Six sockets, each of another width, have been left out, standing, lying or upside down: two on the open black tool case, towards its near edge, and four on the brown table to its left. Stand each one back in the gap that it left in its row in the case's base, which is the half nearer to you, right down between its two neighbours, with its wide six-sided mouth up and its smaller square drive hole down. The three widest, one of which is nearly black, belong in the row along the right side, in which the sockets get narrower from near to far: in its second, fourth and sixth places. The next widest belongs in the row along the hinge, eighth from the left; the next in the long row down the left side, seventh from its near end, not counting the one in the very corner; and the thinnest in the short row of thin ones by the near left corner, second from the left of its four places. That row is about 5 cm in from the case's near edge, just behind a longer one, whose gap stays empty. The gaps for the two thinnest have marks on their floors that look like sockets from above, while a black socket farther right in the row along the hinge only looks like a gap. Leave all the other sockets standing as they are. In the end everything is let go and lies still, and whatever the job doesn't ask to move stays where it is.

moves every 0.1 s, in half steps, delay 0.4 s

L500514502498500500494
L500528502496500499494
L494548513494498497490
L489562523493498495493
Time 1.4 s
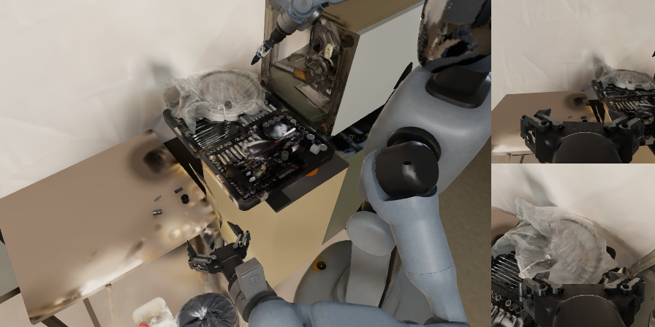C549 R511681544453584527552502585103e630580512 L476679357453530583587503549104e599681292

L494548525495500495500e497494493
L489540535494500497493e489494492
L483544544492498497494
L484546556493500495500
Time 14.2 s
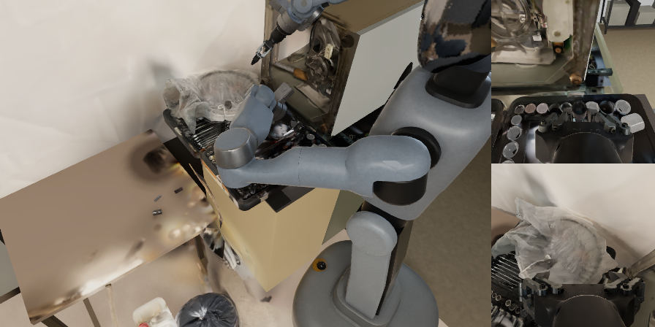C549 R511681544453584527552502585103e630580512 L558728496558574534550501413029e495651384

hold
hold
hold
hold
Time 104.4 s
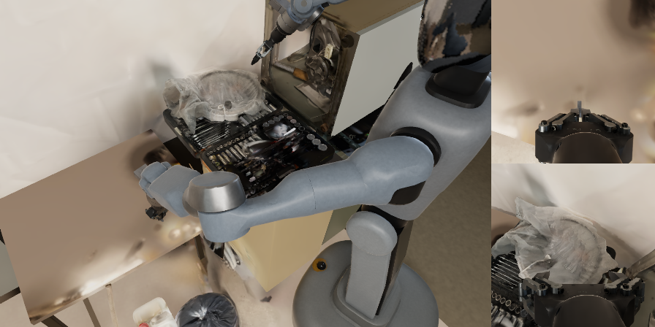C549 R511681544453584527552502585103e630580512 L427754411482596521575500566006e490631337

L502504484498538502494
L500506484500538502494
L503508482498538500494
L502508484498538500494
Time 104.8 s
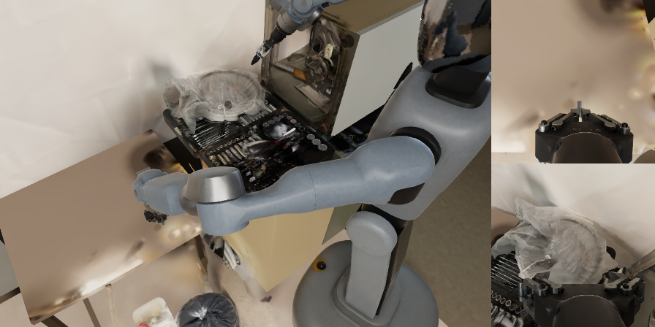C549 R511681544453584527552502585103e630580512 L428755409488596525589499546006e490628339

L500508486498538502494
L500512484498538502494
L502514486498538500494
L502514484498538500494
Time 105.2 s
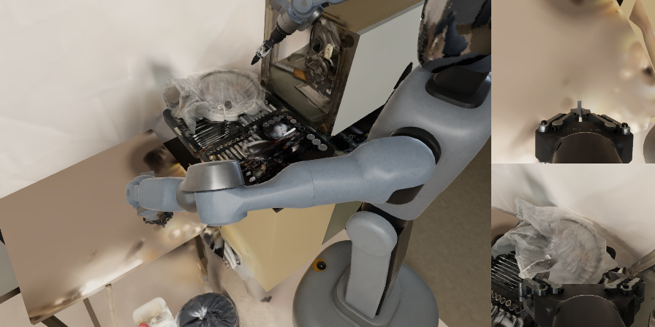C549 R511681544453584527552502585103e630580512 L430755407496596528599500515006e489626342

L498514484498536500494
L500514484498536500494
L498516486498538502494
L498516488498538502494
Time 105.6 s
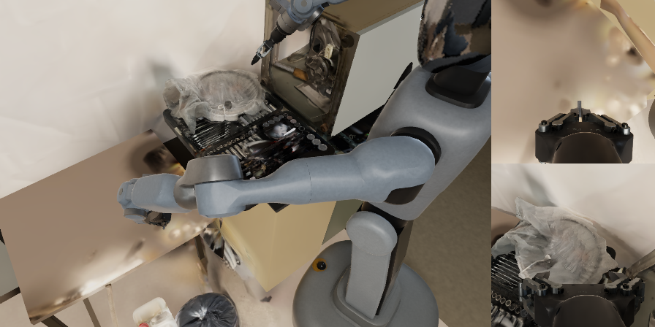C549 R511681544453584527552502585103e630580512 L431757406503596528599501487006e488628347

L497518490498528500494e502534516
L497518490498518500494e503532510
L497516493500508500494
L499514496
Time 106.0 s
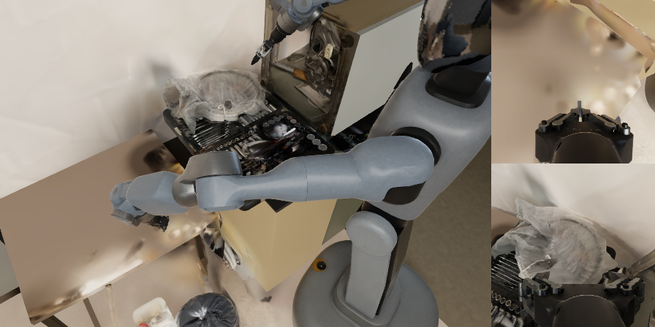C549 R511681544453584527552502585103e630580512 L432759404511596526592501460006e488632352

L500508498498500500518
L503504496498500500518
L500502498498500500515
L500502498498500500505
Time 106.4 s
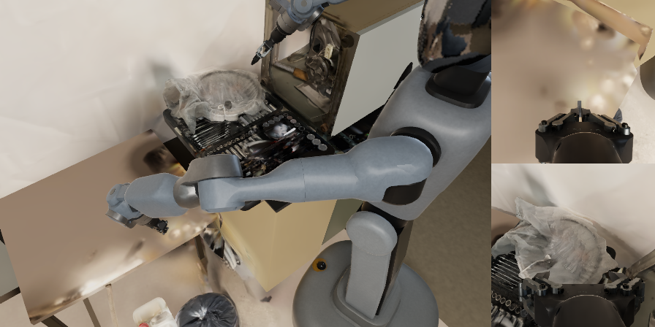C549 R511681544453584527552502585103e630580512 L431762403513596525588501452006e488636354

L501504496
L503504496
L503502496
L500502498498500502500
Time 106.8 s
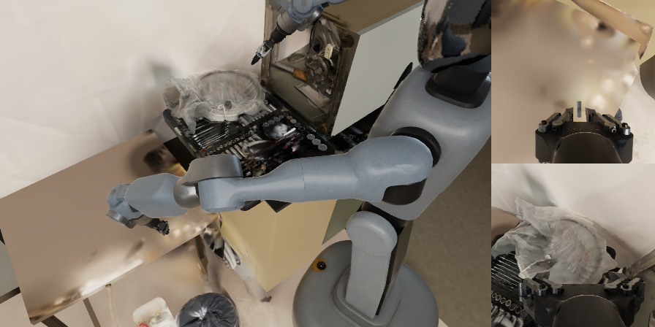C549 R511681544453584527552502585103e630580512 L431762403513596524588500452023e488637355

L500502498493500503500
L502498500487500506500
L504498503482500510500
L507496509476502513500
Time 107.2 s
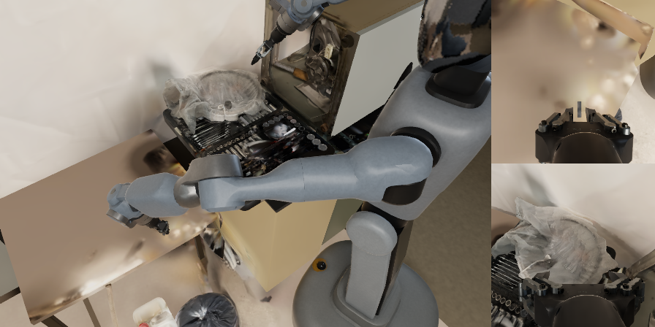C549 R511681544453584527552502585103e630580512 L431762403512596523588500452023e488636355

L507496507471502516500
L508496511469502518500
L509498507467502515500
L507498507467502515500
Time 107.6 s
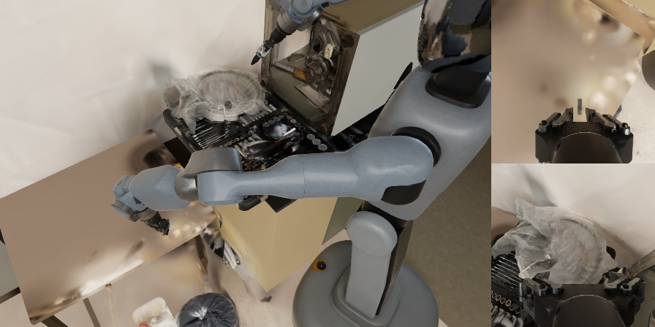C549 R511681544453584527552502585103e630580512 L430762402505599510589500453023e488632359

L503496507467502517500e506502553
L502498502467502517500e510510556
L509502509469500516500
L505502505467500517500
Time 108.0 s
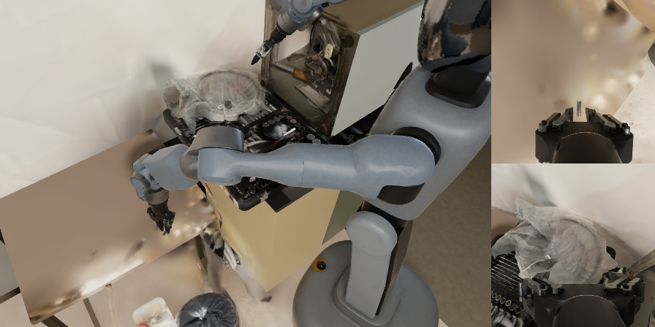C549 R511681544453584527552502585103e630580512 L431762403493599487588500453023e489628368

L498500500467500517500
L498502500467502517500
L496502501467500519500
L496502501482500512500
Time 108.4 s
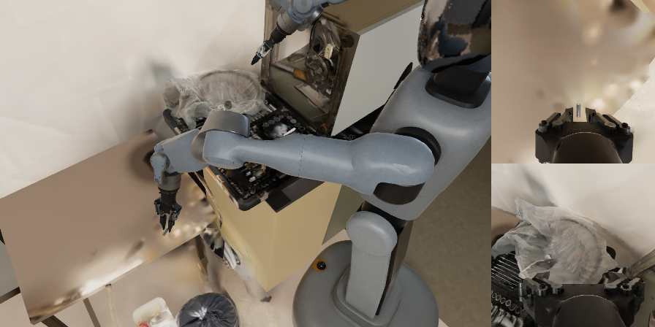C549 R511681544453584527552502585103e630580512 L432761404481592465588500453023e492631382

L494500501495500505500
L493496495
hold
hold
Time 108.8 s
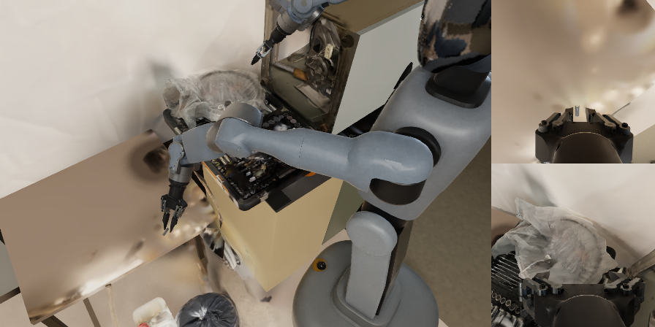C549 R511681544453584527552502585103e630580512 L433762404472580447588499452023e497637394

hold
L497498504500498500500
L497500506
L497504506500498498495
L502512500498498498495
L500508498500498500478
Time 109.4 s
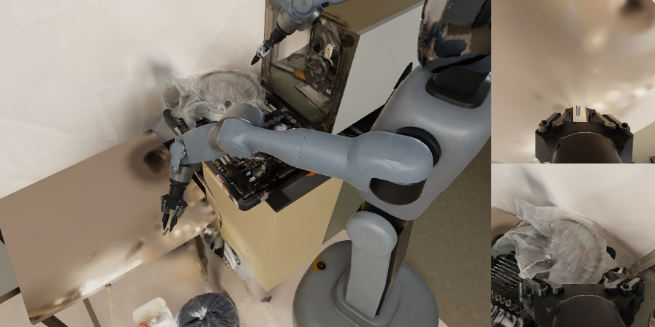C549 R511681544453584527552502585103e630580512 L432762404472580447588500453023e498638396

L500504498500500500480
L503502496500500500489
L502502498500500498494
L502502498500500498494
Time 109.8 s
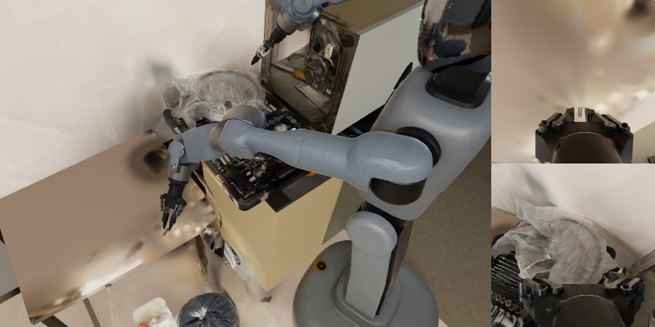C549 R511681544453584527552502585103e630580512 L431762405473580447589500454016e498640397

L502502498500500498494
L502496500
L502490500
L500480500
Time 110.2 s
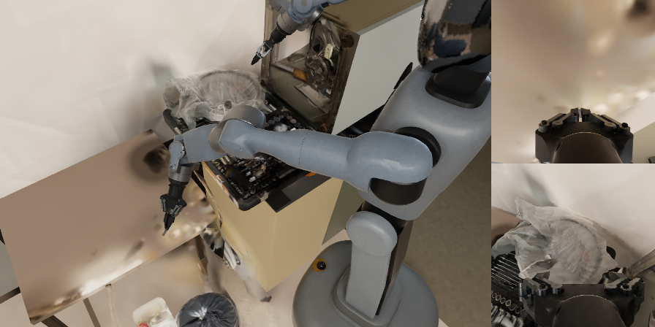C549 R511681544453584527552502585103e630580512 L431763404473580447589499454006e498640397

L500474500
L500482500
L500494500
hold
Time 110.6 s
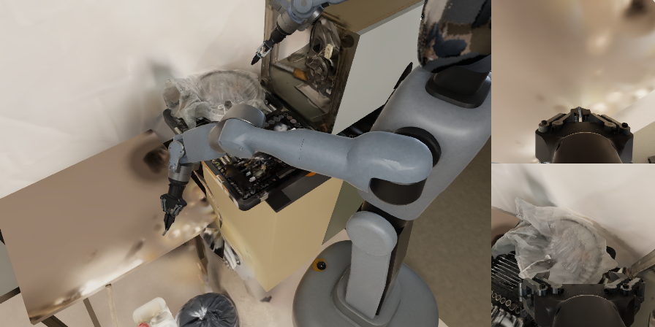C549 R511681544453584527552502585103e630580512 L431761404473580447589499454006e498639396

hold
hold
L500494498502500498494
L500486498505500497494
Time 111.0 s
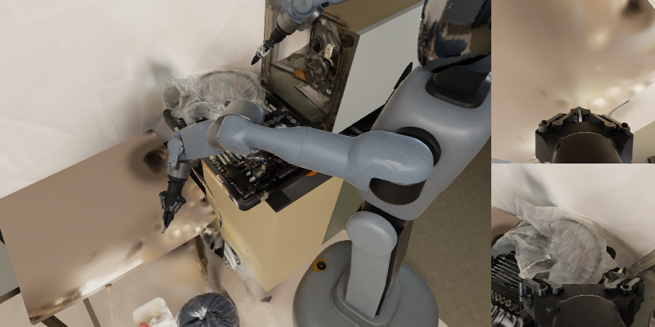C549 R511681544453584527552502585103e630580512 L431759405473581447589499454006e497635395

L504464503515502494494
L509448509522504489494
L525430512529504484494
L538426518533504483494
L553428522535506481494
L563436525535506479494
